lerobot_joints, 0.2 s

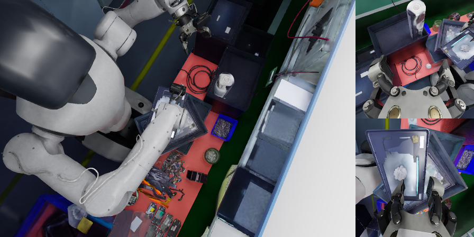R joints 17 -89 -12 -89 9 -16 61, 296 155 252, -12 33 -94, 98 22 -5, 59. L joints 120 -64 -165 -129 -3 -40 -80, 258 448 359, 77 -30 -56, -37 -93 -2, 121. Camera 417 -51 1098, -11 21 -97, 88 47 0
{"right_j1.pos": 16.8, "right_j2.pos": -88.8, "right_j3.pos": -12.2, "right_j4.pos": -88.7, "right_j5.pos": 8.7, "right_j6.pos": -15.8, "right_j7.pos": 61.0, "right_grip.pos": 49, "left_j1.pos": 120.4, "left_j2.pos": -63.9, "left_j3.pos": -164.6, "left_j4.pos": -129.2, "left_j5.pos": -2.9, "left_j6.pos": -40.2, "left_j7.pos": -80.0, "left_grip.pos": 100}

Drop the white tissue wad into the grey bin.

{"right_j1.pos": 18.0, "right_j2.pos": -89.6, "right_j3.pos": -12.4, "right_j4.pos": -89.3, "right_j5.pos": 11.3, "right_j6.pos": -12.4, "right_j7.pos": 60.7, "right_grip.pos": 50, "left_j1.pos": 120.4, "left_j2.pos": -63.9, "left_j3.pos": -164.6, "left_j4.pos": -129.2, "left_j5.pos": -2.9, "left_j6.pos": -40.2, "left_j7.pos": -80.0, "left_grip.pos": 100}
